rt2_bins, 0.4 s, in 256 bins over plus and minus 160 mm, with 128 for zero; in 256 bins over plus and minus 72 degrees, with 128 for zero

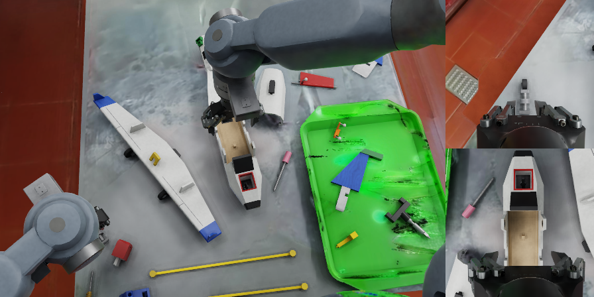R 488 -137 77, 0 -1 -100, 14 99 -1, 86. L 391 216 64, 25 8 -96, 30 -95 0, 31. Camera 113 41 900, 38 -16 -91, -38 -92 0

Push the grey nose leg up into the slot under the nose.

0 127 128 127 128 128 128 41 128 128 128 128 128 128 179
